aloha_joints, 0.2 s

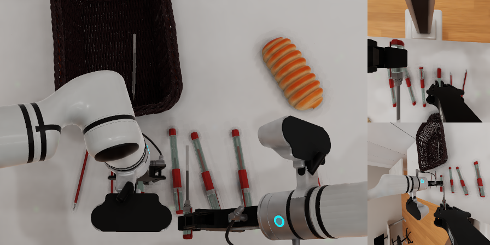R joints 19 92 -123 -109 76 59 42, 213 1 138, -1 71 -70, 1 -70 -71, 13. L joints -71 -98 -23 -72 104 -64 108, 296 85 22, -1 -1 -100, -2 100 -1, 12. Camera 150 -2 848, 28 2 -96, 2 -100 -1
[-1.248, -1.717, -0.395, -1.265, 1.810, -1.109, 1.885, 0.19, 0.339, 1.604, -2.146, -1.899, 1.325, 1.034, 0.737, 0.21]

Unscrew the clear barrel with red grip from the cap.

[-1.238, -1.745, -0.380, -1.231, 1.825, -1.095, 1.892, 0.40, 0.337, 1.604, -2.145, -1.899, 1.323, 1.032, 0.736, 0.00]
